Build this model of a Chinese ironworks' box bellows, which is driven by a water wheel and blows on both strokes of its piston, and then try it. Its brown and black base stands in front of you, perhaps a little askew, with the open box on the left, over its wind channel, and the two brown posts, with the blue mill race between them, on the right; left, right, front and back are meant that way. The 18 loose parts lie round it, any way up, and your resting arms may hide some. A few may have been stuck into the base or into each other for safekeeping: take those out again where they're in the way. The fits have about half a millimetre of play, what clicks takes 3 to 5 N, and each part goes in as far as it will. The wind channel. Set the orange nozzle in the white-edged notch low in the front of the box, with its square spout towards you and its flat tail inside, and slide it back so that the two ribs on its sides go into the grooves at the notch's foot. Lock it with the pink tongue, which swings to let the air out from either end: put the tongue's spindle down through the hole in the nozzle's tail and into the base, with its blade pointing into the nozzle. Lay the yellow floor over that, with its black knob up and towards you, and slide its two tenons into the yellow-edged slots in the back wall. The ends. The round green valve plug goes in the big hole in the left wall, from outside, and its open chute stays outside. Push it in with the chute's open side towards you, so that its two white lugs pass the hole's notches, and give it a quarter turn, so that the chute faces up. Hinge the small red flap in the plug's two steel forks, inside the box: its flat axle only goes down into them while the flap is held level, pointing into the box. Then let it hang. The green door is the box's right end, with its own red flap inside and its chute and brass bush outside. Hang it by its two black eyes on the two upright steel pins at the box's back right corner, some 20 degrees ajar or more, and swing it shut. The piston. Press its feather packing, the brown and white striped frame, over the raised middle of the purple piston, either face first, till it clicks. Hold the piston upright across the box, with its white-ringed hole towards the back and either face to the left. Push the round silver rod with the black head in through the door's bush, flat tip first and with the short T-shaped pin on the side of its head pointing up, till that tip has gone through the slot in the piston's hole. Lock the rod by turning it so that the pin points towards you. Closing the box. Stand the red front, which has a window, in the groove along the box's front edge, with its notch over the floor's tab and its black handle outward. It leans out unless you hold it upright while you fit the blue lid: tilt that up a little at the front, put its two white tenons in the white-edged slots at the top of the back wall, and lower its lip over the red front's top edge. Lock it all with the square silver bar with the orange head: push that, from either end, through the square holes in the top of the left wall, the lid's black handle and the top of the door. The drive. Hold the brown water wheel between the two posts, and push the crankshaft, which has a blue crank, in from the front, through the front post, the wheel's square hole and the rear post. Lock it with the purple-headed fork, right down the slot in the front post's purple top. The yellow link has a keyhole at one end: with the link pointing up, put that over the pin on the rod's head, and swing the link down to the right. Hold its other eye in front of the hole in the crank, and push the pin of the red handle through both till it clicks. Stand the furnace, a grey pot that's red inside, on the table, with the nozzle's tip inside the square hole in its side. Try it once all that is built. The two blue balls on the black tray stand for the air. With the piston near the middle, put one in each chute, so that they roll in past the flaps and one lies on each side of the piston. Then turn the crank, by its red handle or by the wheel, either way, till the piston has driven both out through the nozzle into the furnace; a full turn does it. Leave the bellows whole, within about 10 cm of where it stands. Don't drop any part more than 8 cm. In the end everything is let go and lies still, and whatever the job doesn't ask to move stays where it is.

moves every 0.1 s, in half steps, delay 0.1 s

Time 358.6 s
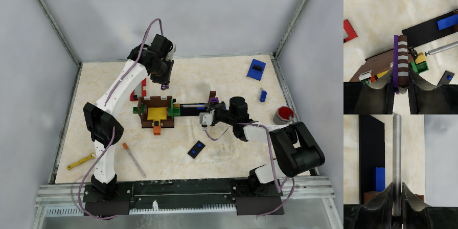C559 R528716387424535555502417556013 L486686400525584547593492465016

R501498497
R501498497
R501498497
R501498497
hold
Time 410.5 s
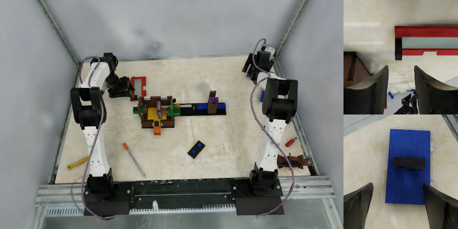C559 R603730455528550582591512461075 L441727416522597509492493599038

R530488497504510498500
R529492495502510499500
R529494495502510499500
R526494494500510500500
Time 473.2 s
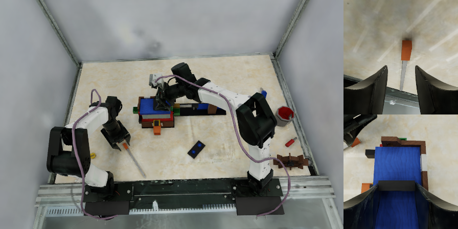C559 R471702383411545502501498600050 L434734347501600499580500560040

R503500501501510493490 L503522514507506501500
R503502501501510493490 L503518516507506501500
R503502501501510493490 L503516516507506501500
R503502501501510493490 L503516516506506499500
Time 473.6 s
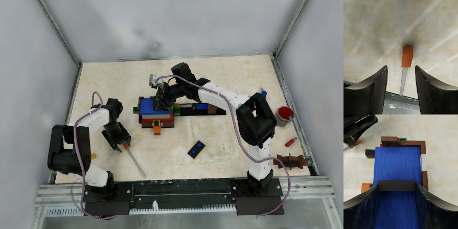C559 R471702383411545502501498600050 L434737347501600499580500560040

R503502501501510493490 L503516514506506499500
R503500501501510493490 L503516514506506499500
R503500501501510493490 L503514514507506501488
R503502501501510493490 L503512514507506501488
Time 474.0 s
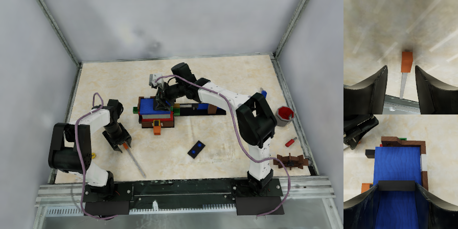C559 R471702383411545502501498600050 L434739348501600499580500560033

R503502501501510493490 L502508513507506501492
R503502501501510493490 L502506513507506501500
R503502501501510493490 L502504513504506500500
R503502501501510493490 L503504512504506500500
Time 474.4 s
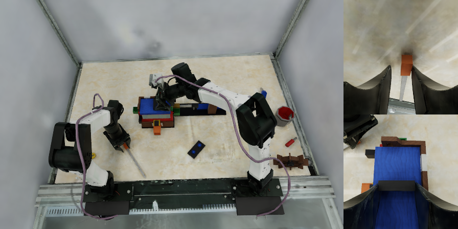C559 R471702383411545502501498600050 L434740348501600499580500560029

R503502501501510493490 L503504512504506500500
R503502501501510493490 L502504513504504500500
R503502501501510493490 L503502512504504500500
R503502501501510493490 L503502510
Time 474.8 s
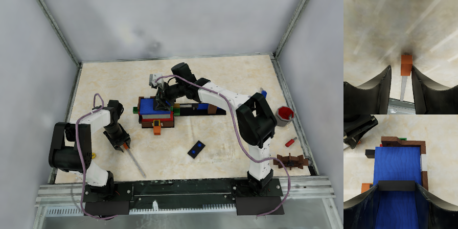C559 R471702383411545502501498600050 L434740348501600499581500559029

R503502501501510493490 L503502510
R503502501501510493490 L503502510
R503500501501510493490 L503502510
R503500501501510493490 L503502510
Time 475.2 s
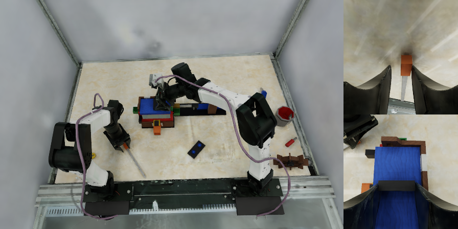C559 R471702383411545502501498600050 L434740348501600500581499558029

R503502501501510493490 L503502510
R503502501501510493490 L503502510
R503502501501510493490 L503502510
R503502501501510493490 L504504513504498500495
R503500501501510493490 L505504520504498500495
R503502501501510493490 L504504518
R503502501501510493490 L502504517
R503502501501510493490 L501504515505498502494
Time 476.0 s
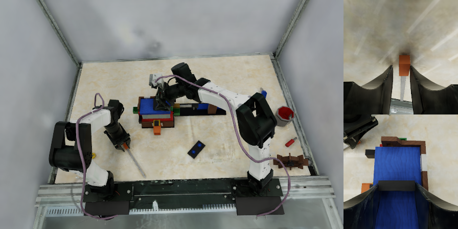C559 R471702383411545502501497600050 L435740348502600499582499558024

R503502501501510493490 L501504515505498502494
R503502501501510493490 L501504515505498502495
R503500501501510493490 L497504512
R503502501501510493490 L497504512
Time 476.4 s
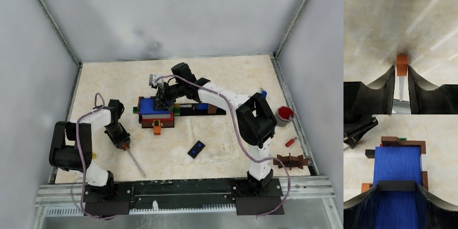C559 R471702383411545502501497600050 L436740349503600500582498557018

R503500501501510493490 L497504512
R503500501501510493490 L497504512504498503493
R503500501501510493490 L497504512504498503493
R503502501501510493490 L495502512502498504495
R503500501501510493490 L494502510
R503502501501510493490 L494504510503498505500
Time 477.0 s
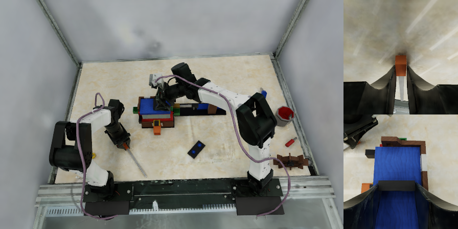C559 R471702383411545502501497600050 L436740349503600500582497557014

R503502501501510493490 L494504510503498505500
R503502501501510493490 L494504510504498505486
R503500501501510493490 L494504510504498505490
R503502501501510493490 L494504510504498505490
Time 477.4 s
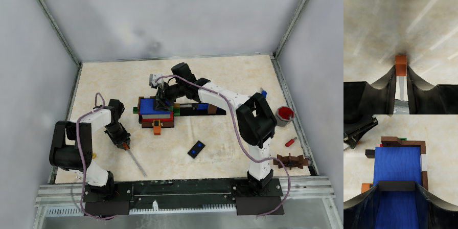C559 R471702383411545502501497600050 L436740349503600500582497557014

R503500501501510493490 L494504510503498505490
R503500501501510493490 L494502510504498505490
R503502501501510493490 L494504510504496505490
R503500501501510493490 L494504510503498505490
R503500501501510493490 L494504510504498505490
R503502501501510493490 L494502510504498505490
R503502501501510493490 L494504510503498505490
R503500501501510493490 L494504510503498505490
R503500501501510493490 L494504510504498505490
R503500501501510493490 L494504510504496505490
R503502501501510493490 L494504510503496505490
R503502501501510493490 L494504510503498505490
R503502501501510493490 L494502510504498505490
R503502501501510493490 L494504510503498505490
R503500501501510493490 L494504510504498505490
R503502501501510493490 L494482510503496505490
R503500501501510493490 L494460510504498505490
R503500501501510493490 L495434512503496505490
R503502501501510493490 L495408513
R503502501501510493490 L489372519502488504490
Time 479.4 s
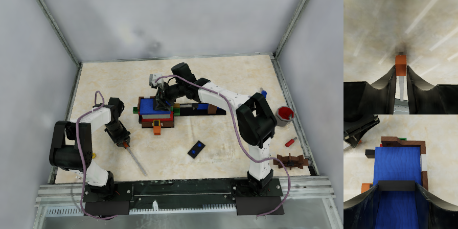C559 R471702383411545502501497600050 L436736352503600502582497557014

R503502501501510493490 L483346520499480503490
R503502501501510493490 L465336533496458502490
R503500501501510493490 L448338539491440500490
R503502501501510493490 L425360543486422498490
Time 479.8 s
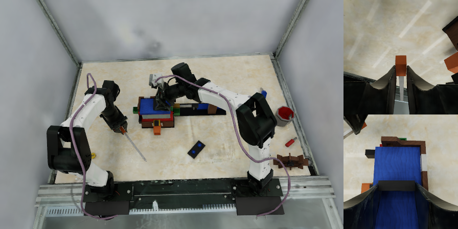C559 R471702383411545502501497600050 L434713364503599510575491566014

R503500501501510493490 L414386542479412494490
R503502501501510493490 L407416537478408491490
R503502501501510493490 L406430535481406489490
R503502501501510493490 L421446521484420490490
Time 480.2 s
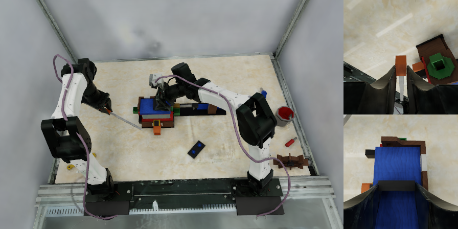C559 R471702383411545502501497600050 L418699377501600507540493591014

R503502501501510493490 L440456509487432491490
R503500501501510493490 L457466499489448492490
R503502501501510493490 L464470495491456491490
R503502501501510493490 L472482493492464493490
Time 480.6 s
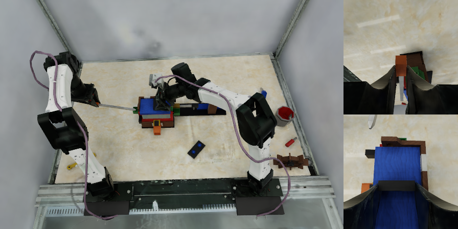C559 R471702383411545502501497600050 L408696382501600505514495599014

R503502501501510493490 L480494490495472494490
R503500501501510493490 L491512487495480494490
R503502501501510493490 L497526486496486495490
R503502501501510493490 L501536484496488495490
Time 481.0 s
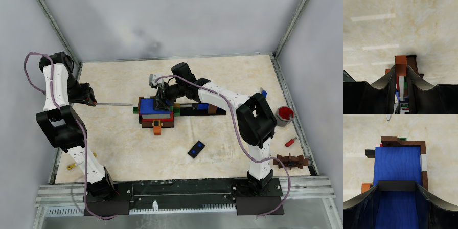C559 R471702383411545502501497600050 L406699381502600501506498600014

R503502501501510493490 L500534491501490497490
R503502501501510493490 L498518496504492498490
R503500501501510493490 L497502499506492499490
R503502501501510493490 L497488499506492499490
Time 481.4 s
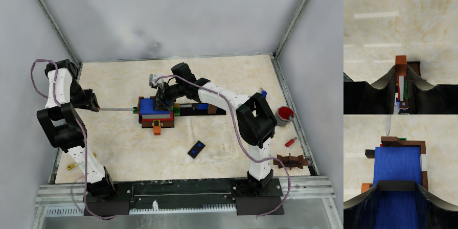C559 R471702383411545502501497600050 L406707381503600499505500600014

R503502501501510493490 L499484494504492500490
R503502501501510493490 L501482488504492498490
R503500501501510493490 L500480487501492497490
R503500501501510493490 L502478486501492497490
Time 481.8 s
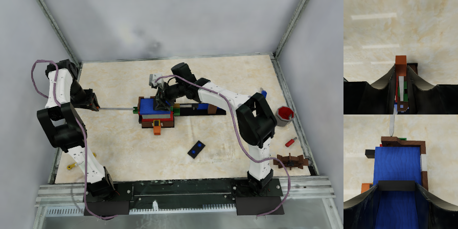C559 R471702383411545502501497600050 L406708382502600501504499600014

R503502501501510493490 L500476487502494499490
R503502501501510493490 L501478488504494498490
R503500501501510493490 L499480489
R503502501501510493490 L501486488
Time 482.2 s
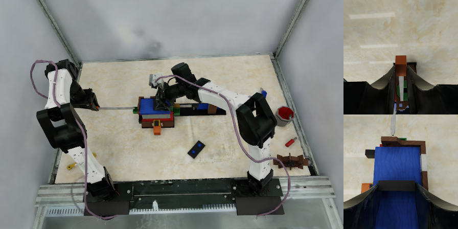C559 R471702383411545502501497600050 L406705382502600503502497600014

R503502501501510493490 L502496490
R503502501501510493490 L503504492
R503500501501510493490 L502506495
R503502501501510493490 L501506497
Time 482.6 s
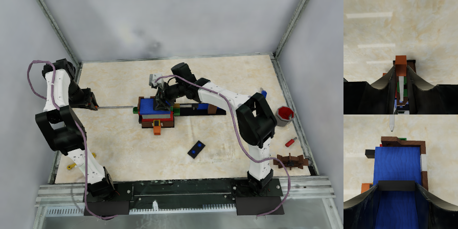C559 R471702383411545502501497600050 L406704381503600503501497600014

R503502501501510493490 L500506500
R503502501501510493490 L500504500
R503500501501510493490 L501504502
R503502501501510493490 L499504503
R503500501501510493490
R503502501501510493490
R503502501501510493490
R503502501501510493490
R503502501501510493490
R503502501501510493490
R503502501501510493490 L509504500
R503502501501510493490 L519506497499500498490
R503502501501510493490 L528506498
R503502501501510493490 L535502499
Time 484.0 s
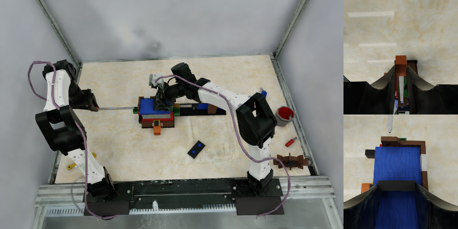C559 R471702383411545502501497600050 L407706379504600501501499600014

R503500501501510493490 L538496504
R503500501501510493490 L536492505
R503502501501510493490 L529488506505498502490
R503502501501510493490 L529488506506498499490
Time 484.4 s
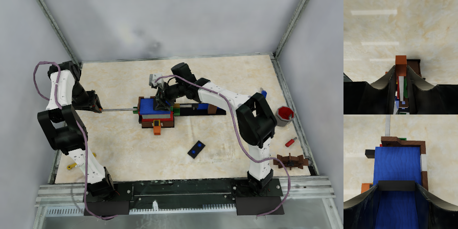C559 R471702383411545502501497600050 L410707379504600499501501600014

R503502501501510493490 L534486506506500499490
R503502501501510493490 L538486504508500498490
R503502501501510493490 L540486505508500498490
R503502501501510493490 L540486505507500496490
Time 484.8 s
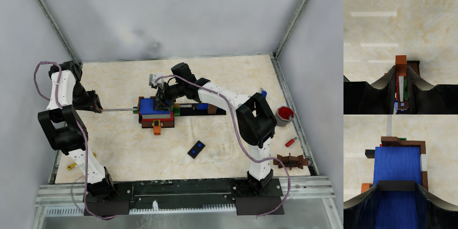C559 R471702383411545502501497600050 L410707379502600499500501600014

R503500501501510493490 L543486506506502495490
R503500501501510493490 L543486506505502493490
R503502501501510493490 L543488506505502493490
R503502501501510493490 L543488506505502493490
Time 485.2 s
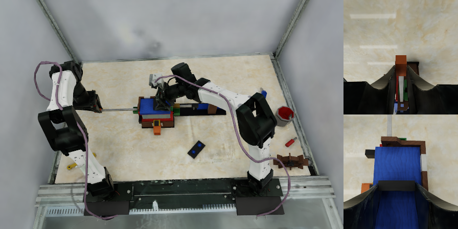C559 R471702383411545502501497600050 L410707379500600500499500600014

R503500501501510493490 L543488506505502493490
R503502501501510493490 L543486506505502491490
R503502501501510493490 L543486506506502490490
R503502501501510493490 L543486506506502490490
R503502501501510493490 L543486506506502490490
R503502501501510493490 L543488506506502490490
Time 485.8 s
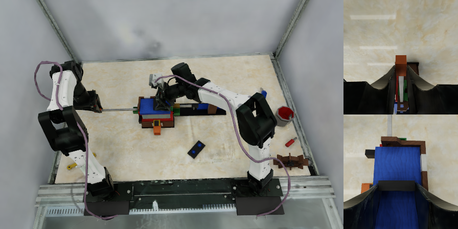C559 R471702383411545502501497600050 L410706379499600500499500600014

R503500501501510493490 L542490504505502488490
R503502501501510493490 L542490504505502488490
R503502501501510493490 L542490504504502489490
R503502501501510493490 L542490504504502489490
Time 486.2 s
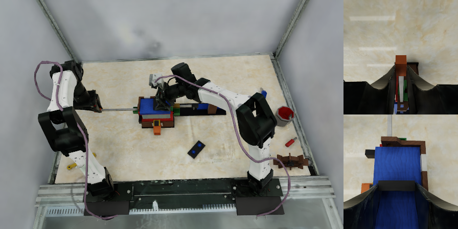C559 R471702383411545502501497600050 L410706379498600500499500600014

R503502501501510493490 L542490504503502488490
R503500501501510493490 L542490504505502487490
R503500501501510493490 L543490506505502487490
R503502501501510493490 L542490504505502487490
R503502501501510493490 L542490504505502487490
R503500501501510493490 L500500500500500500490
R503502501501510493490
R503502501501510493490
R503502501501510493490
R503502501501510493490 L497498499
R503500501501510493490 L491498500
R503502501501510493490 L489498501
R503500501501510493490 L486496503502502495490
R503502501501510493490 L483494506503502492490
R503502501501510493490 L487492506503504492490
R503502501501510493490 L490492507504504494490
R503502501501510493490 L490492507
R503502501501510493490 L490490507
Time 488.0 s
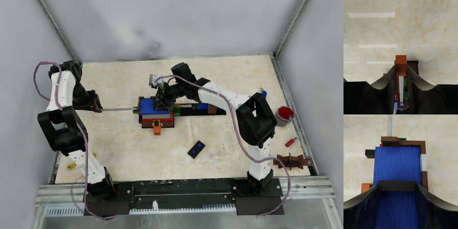C559 R471702383411545502501497600050 L410706379501600501499499600014

R503502501501510493490 L490490507
R503500501501510493490 L490490507
R503500501501510493490 L490490507
R503502501501510493490 L490490507
R503502501501510493490 L491492504
R503502501501510493490 L489498501
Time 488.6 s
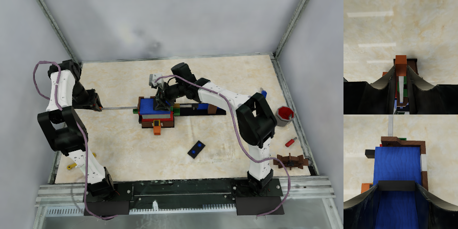C559 R471702383411545502501497600050 L410705381503600503501497600014

R503502501501510493490 L489502496
R503502501501510493490 L492502497
R503500501501510493490 L495502498
R503502501501510493490 L496500500
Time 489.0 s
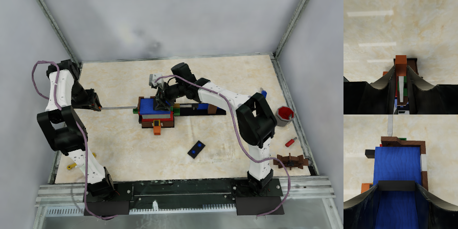C559 R471702383411545502501497600050 L409705380504600502501497600014

R503502501501510493490 L496500500
R503502501501510493490 L500500500
R503500501501510493490 L504500500
R503502501501510493490 L509500500
R503502501501510493490 L513500500
R503502501501510493490 L515500499
R503500501501510493490 L517500498500498500490
R503502501501510493490 L519500497
R503502501501510493490 L519500497
R503500501501510493490 L517500498
R503502501501510493490 L519500497
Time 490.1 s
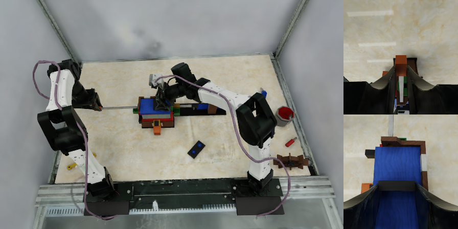C559 R471702383411545502501497600050 L410705381503600502501498600014

R503502501501510493490 L519500497
R503502501501510493490 L516500497
R503500501501510493490 L516500497
R503500501501510493490 L516500497
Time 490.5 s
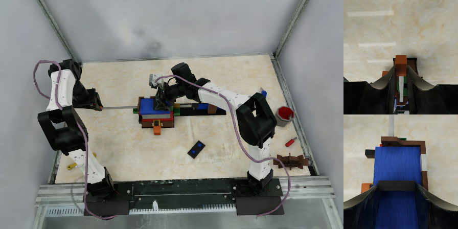C559 R471702383411545502501497600050 L411705381503600502501498600014

R503502501501510493490 L513500496
R503502501501510493490 L509498496
R503502501501510493490 L502496499
R503502501501510493490 L500496500
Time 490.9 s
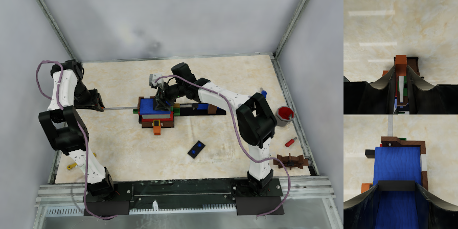C559 R471702383411545502501497600050 L412706380503600501500499600014

R503500501501510493490 L498496501
R503502501501510493490
R503500501501510493490
R503500501501510493490
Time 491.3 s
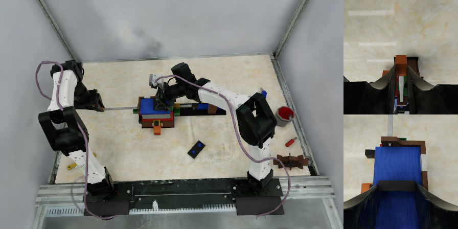C559 R471702383411545502501497600050 L412705380503600501500499600014

R503500501501510493490
R503502501501510493490
R503502501501510493490
R503500501501510493490
R503502501501510493490
R503502501501510493490
R503500501501510493490 L510500502
R503502501501510493490 L519498502
R503502501501510493490 L516500501
R503502501501510493490 L522500500
R503502501501510493490 L524502499
R503502501501510493490 L524502499
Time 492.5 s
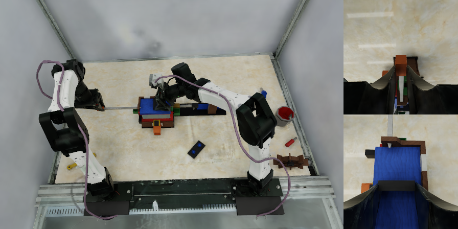C559 R471702383411545502501497600050 L414705380502600503501497600014

R503500501501510493490 L524502499
R503502501501510493490 L523502498
R503502501501510493490 L519502497
R503502501501510493490 L518502496
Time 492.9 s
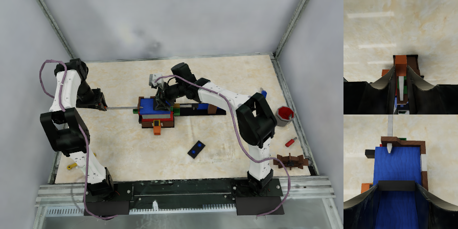C559 R471702383411545502501497600050 L416705380502600503502497600014

R503500501501510493490 L516502497
R503502501501510493490 L514502497
R503502501501510493490 L513502498
R503502501501510493490 L512502497
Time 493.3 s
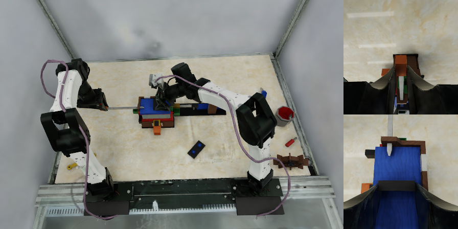C559 R471702383411545502501497600050 L417705380502600503502497600014

R503502501501510493490 L510502497
R503502501501510493490 L510502497
R503502501501510493490 L508502498
R503502501501510493490 L506502499
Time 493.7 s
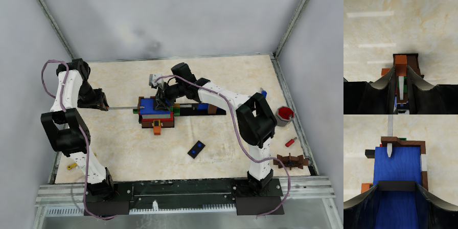C559 R471702383411545502501497600050 L418705380502600503501497600014

R503500501501510493490 L504502500
R503502501501510493490
R503500501501510493490
R503502501501510493490
